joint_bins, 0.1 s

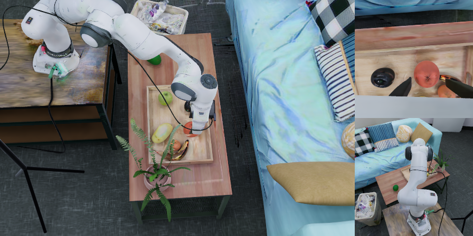R joints -30 53 3 -80 -12 127 28, 609 -343 74, -15 -7 -99, -3 -100 8, 80. Camera 529 -1137 1685, 1 46 -89, 100 -1 0

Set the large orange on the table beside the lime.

128 130 128 128 128 130 128 255
